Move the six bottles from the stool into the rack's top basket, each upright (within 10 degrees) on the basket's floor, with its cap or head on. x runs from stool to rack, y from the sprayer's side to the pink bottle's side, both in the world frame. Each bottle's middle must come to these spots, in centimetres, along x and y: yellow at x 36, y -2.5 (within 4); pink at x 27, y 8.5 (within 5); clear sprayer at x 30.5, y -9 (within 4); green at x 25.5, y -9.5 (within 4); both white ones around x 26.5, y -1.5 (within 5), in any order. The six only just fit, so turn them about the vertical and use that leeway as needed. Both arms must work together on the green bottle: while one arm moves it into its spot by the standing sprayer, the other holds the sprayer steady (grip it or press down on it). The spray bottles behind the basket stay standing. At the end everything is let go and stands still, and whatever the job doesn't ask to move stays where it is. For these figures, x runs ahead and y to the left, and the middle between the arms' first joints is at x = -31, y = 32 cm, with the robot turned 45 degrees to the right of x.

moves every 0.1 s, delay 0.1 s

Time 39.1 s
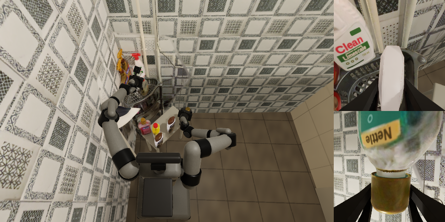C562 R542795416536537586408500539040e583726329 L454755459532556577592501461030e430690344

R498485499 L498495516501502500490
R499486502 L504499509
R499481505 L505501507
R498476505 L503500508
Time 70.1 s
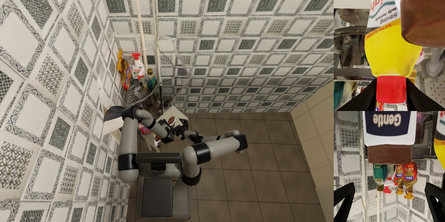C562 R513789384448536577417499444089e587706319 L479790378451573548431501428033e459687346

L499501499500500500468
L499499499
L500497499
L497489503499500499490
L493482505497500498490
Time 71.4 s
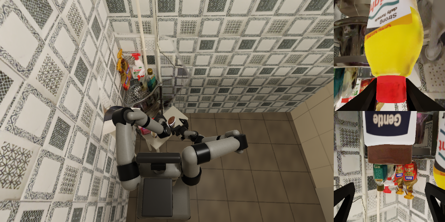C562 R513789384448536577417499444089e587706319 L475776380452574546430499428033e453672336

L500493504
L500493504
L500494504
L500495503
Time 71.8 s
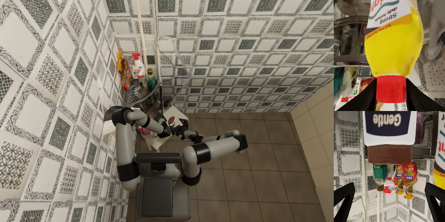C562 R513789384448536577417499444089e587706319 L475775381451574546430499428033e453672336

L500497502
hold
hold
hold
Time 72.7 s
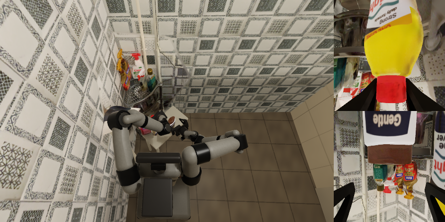C562 R513789384448536577417499444089e587706319 L476764382451574546430499428033e451665328

L512449528502502500490
L506451538502502500490
L499453542502502500490
L486459543
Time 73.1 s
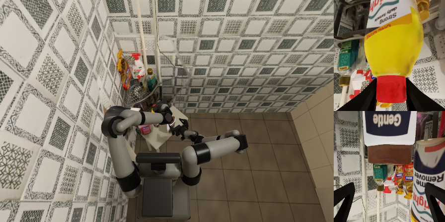C562 R513789384448536577417499444089e587706319 L481745393453574549428500431033e448659319

L479462542501500500490
L473465542
L470466542501500500490
L471473535
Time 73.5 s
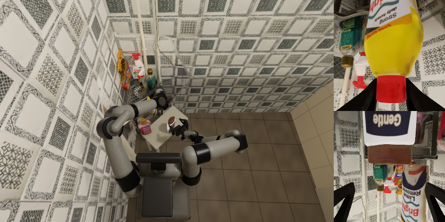C562 R513789384448536577417499444089e587706319 L473730410453573550427500432033e444660319

L475479529
L479483525500501500490
L487489517
L483489518
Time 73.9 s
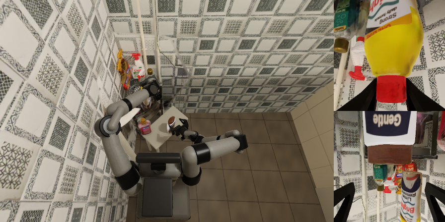C562 R513789384448536577417499444089e587706319 L463723421453573550427500432033e441661321

L478489521
L472487526
L479489518
L479496515
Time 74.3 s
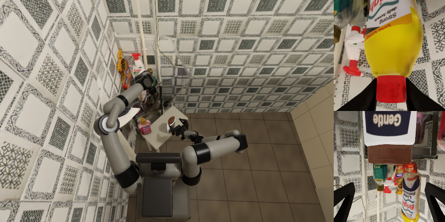C562 R513789384448536577417499444089e587706319 L455719428452572550427499431033e439663324

L478502516
L469504520
L475500514
L478503514
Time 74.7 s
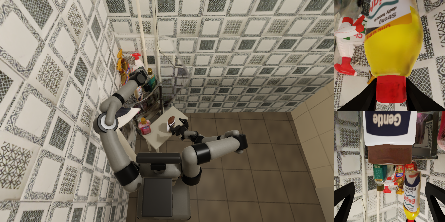C562 R513789384448536577417499444089e587706319 L445720434453573550427500432033e437666326

L480509517
L475515521
L481510513
L489508518
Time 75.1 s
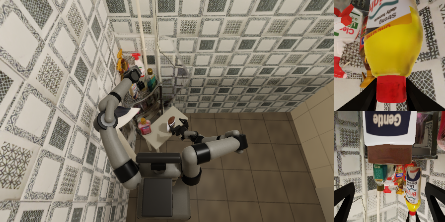C562 R513789384448536577417499444089e587706319 L436725440453573550427500431033e435670331

L496509527
L494512534
L499517533
L503517533
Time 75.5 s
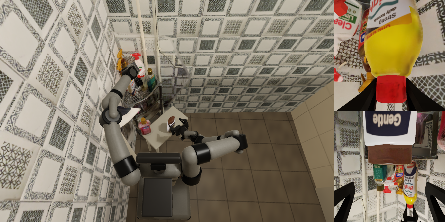C562 R513789384448536577417499444089e587706319 L432728451453572551427500431033e438677338

L506511524
L508509520
L506509522
L504509520
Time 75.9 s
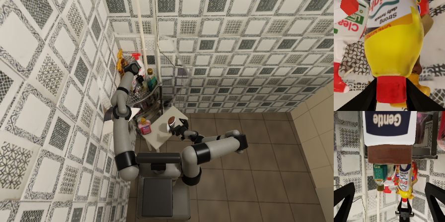C562 R513789384448536577417499444089e587706319 L433732461453572551427501432033e446686347

L508514513
L508515510498502501490
L504511510
L501508509
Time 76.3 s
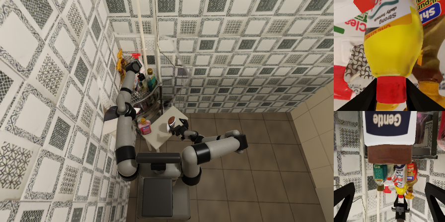C562 R513789384448536577417499444089e587706319 L434737467454572551427501432032e449693353

L503508508
L507509508
L510508507
L511508506500503500490
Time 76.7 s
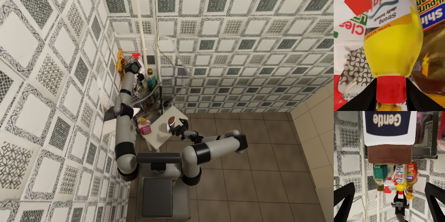C562 R513789384448536577417499444089e587706319 L432741470453573550428501431032e445700356

L512507506500503500490
L511502505501503500490
L512501503501503500490
L511499503502503500490
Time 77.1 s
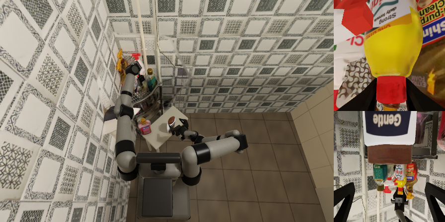C562 R513789384448536577417499444089e587706319 L433747471453573549428500431032e444704358

L508497504502502500490
L508498503
L508501502
L510503502
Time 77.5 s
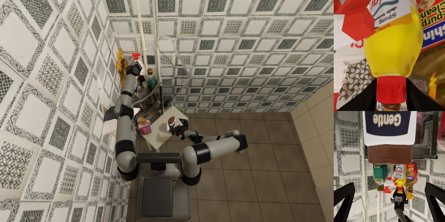C562 R513789384448536577417499444089e587706319 L433748471452573550428500431032e444705358

L509506502
L509506501
L509506501
L507505501
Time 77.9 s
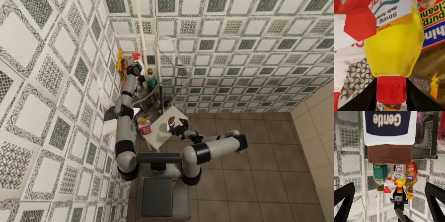C562 R513789384448536577417499444089e587706319 L433747471452572550428500431032e444705358

L509506501499503499490
L509506500499503499490
L509506500
L507505500
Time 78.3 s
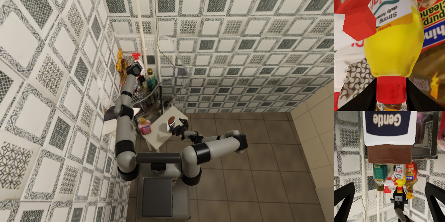C562 R513789384448536577417499444089e587706319 L433747471452571551427500431032e444705358

L505505500
L505503500
L504502501
L504501500
L504502500
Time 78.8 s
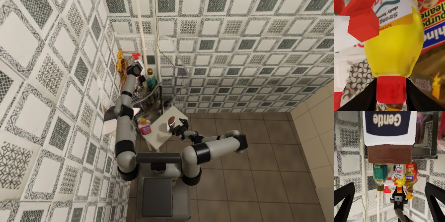C562 R513789384448536577417499444089e587706319 L433747472453572551427501432032e444705358

L502502500
hold
hold
hold
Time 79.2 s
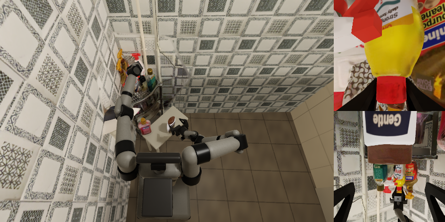C562 R513789384448536577417499444089e587707319 L434747472453572552427501432032e444705358

hold
R498504503
R496508507
R495511511
R496509507500499500500
R497509507
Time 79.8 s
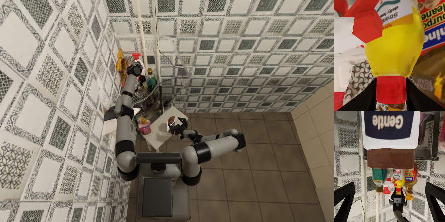C562 R511791386447535577418500443089e586709322 L434747472453571552427501432032e444705358

R496510509e491505514
R494511510e489506516
R493509506
R494507509
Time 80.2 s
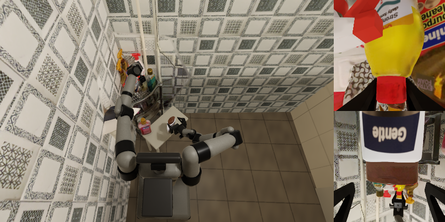C562 R510795389446536576418499443089e583711326 L434747472453571552427501432032e444705358

R495508511
R494508511
R494507509
R494507509e491503511
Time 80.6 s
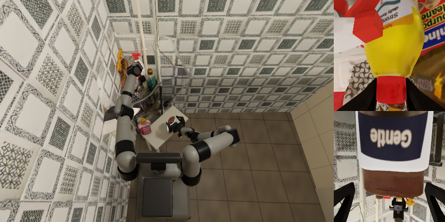C562 R508797393446535577418500443089e581714329 L434747472453571552427501432032e444705358

R496505507e491501510
R495503504
R498501503500499500460
R501501502500500500460
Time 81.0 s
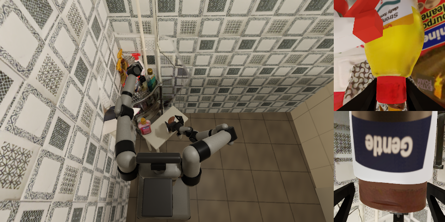C562 R506799395446536576418499443083e579715332 L434747472453571552427501432032e444705358

R501501501500500500460
R501501501500500500460
R501501501500500500460
R501501501500500500460
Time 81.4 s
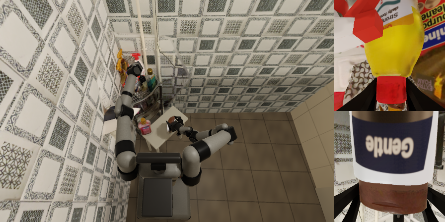C562 R506799395446536576418499442070e579715332 L434747472453571552427501432032e444705358

R501499501
R501497501
R501490500
R500482500
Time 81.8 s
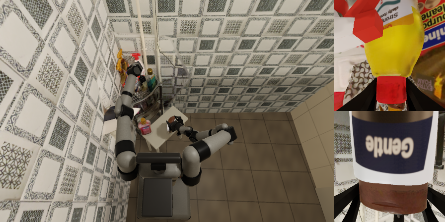C562 R506799396446536576418499443070e579714332 L434747472453571552427501432032e444705358

R498471501
R496462503
R496463503
R497470501
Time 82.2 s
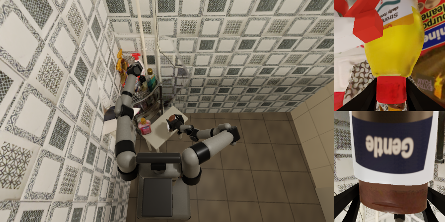C562 R506791395447537576418499443070e580708329 L434747472453571552427501432032e444705358

R498483500
R497490500
R497494500
R496494500
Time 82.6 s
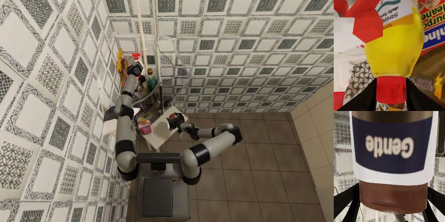C562 R507786396447537576418500443070e581704327 L434747472453571552427501432032e444705358

R496494500
R496494500
R497495500
R498496501
R499497501
R499497501
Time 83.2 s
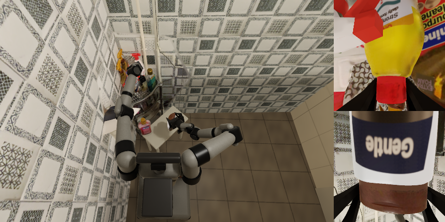C562 R506786395446537576418499443070e581704327 L434747472453571552427501432032e444705358

R499498501
R499498501
hold
hold
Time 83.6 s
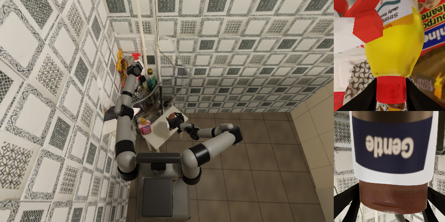C562 R506785396446536576418499443070e581704327 L434747472453571552427501432032e444705358

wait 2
L500500500500500500528
L500500500500500500528
L499500500500500500525
L496496500500499501506
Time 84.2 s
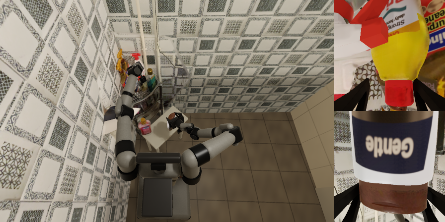C562 R506785396446536576418499442070e581704327 L436748472454572552426501433056e444705358

L495496499
L496497499
L497497500
R497496503 L497494500
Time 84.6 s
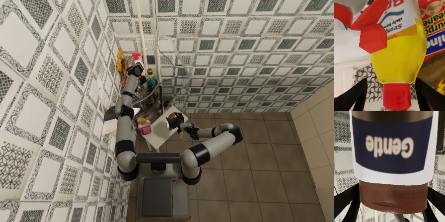C562 R506785396446536576418499442070e581703327 L435749472454572551426501433059e444705358

R495492506 L499493498
R492488507 L500494497
R493489506 L498490498
R491492505 L498490497
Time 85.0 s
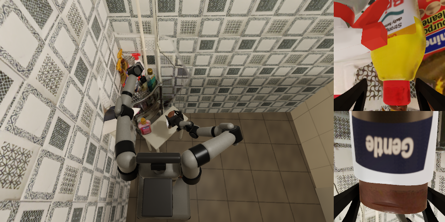C562 R504781398447535577418499443070e580702327 L436748471455573552426501433059e444704357

R491493506 L500491496
R490492507 L500490496
R490492507 L501488497
R490492507 L502489497
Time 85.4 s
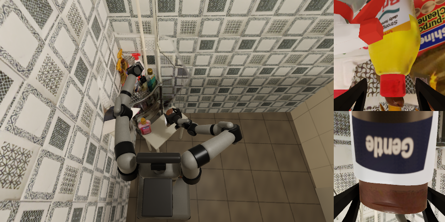C562 R501777401447535577418499443070e579700328 L436746469454573551426501433059e443701356

R490492507 L502490497
R491492507 L502491496
R480482517 L507474488499500500500
R469472526 L512457479497500500500
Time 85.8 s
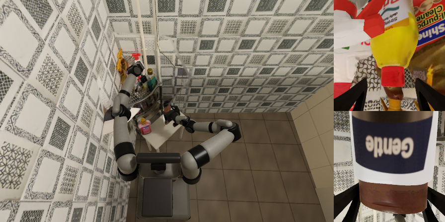C562 R497774405447536577418499443070e577699330 L438743467454573550426500433059e440699354

R461463532501498500490 L508439477497501499500
R463463533 L502436478496502498500
R468469532500498499490 L494446476494501498500
R467469530 L491455474494501498500
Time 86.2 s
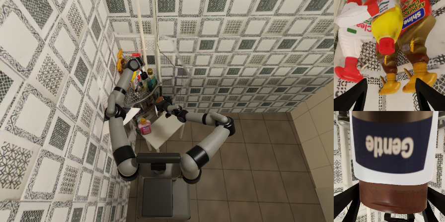C562 R483759417445535576419498442070e570696336 L442723458457578546425498434059e437689350

R465466529500497499490 L491460474496501497500
R465463529501496499490 L489462475497501497500
R476474520501497499490 L492474483e500480486
R487486512500498499490 L496484491500501499500e506484490
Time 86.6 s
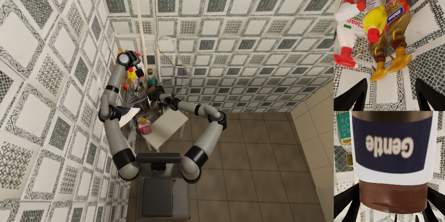C562 R470745428442535574421499438070e562694342 L438709448461582541424497435059e434681344

R493497506 L500490495
R496495510499500499490 L501491495
R494489511501499500490 L499492494499501499500
R492488509 L498491493
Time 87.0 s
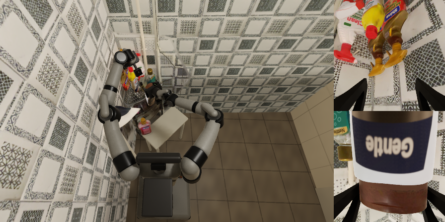C562 R466741431441536572423499437070e558693344 L438705446463583542423498436059e435677342

R492490508500499500490 L498490493e507490494
R494491509 L496490494500500499500e509490494
R494491510500499500490 L499489495
R493491510 L502490496
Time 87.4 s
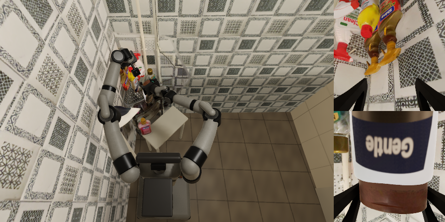C562 R462737434439535571424499435070e555693345 L435702444464584541423498436059e436674340

R492491509500498499490 L501491495500501499500
R491491509 L500492495
R492491510 L498492495e507493496
R492490510500499500490 L499491495500500499500e509493495
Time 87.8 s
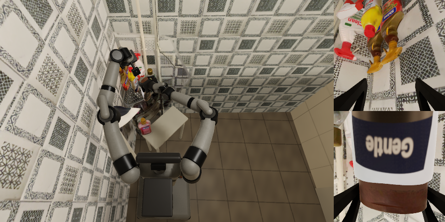C562 R459734437437535570425499433070e552693347 L436700442466585541422499437059e436673339

R492490509 L499490495
R493491509500499500490 L502492496500502499500
R492498509 L501493496
R491504510500499499490 L499494496
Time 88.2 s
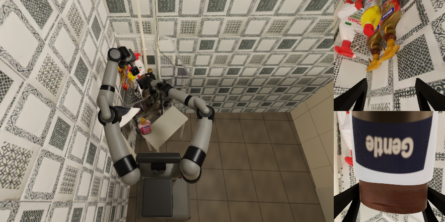C562 R455730440436535569427499432070e547693349 L436697441467585541422500438059e438671337

R490509509 L499493495500500499500e507495496
R490510509 L498492494e508494495
R489509509 L499491495
R489507510 L504492496500502499500
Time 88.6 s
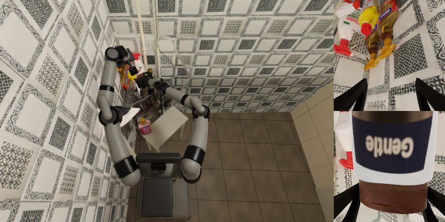C562 R450733444436535568427499431070e542696351 L434694439468585541422501437059e439670336

R490508509500499500490 L502493496
R493507507 L501496497
R494508507 L500496496
R492508508 L500494495e507496496
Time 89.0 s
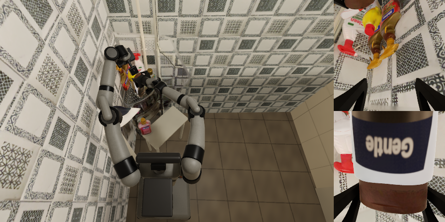C562 R447734446435534567428499431070e537698353 L436693438470586541421502439059e440669335

R490509508 L499494495500500500500e507495495
R489510507 L500493495
R489510508 L503494496
R492508507 L502495497
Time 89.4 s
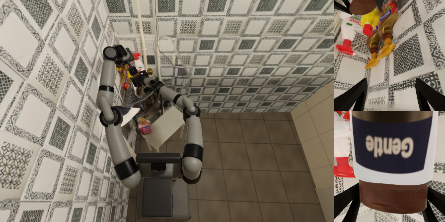C562 R443737449435534568428499431070e531701354 L435692436470586541421501438059e441668334

R493511505 L499494496
R493513504 L499494495500500499500
R493515505 L500494494
R494513505 L499495494e506496496
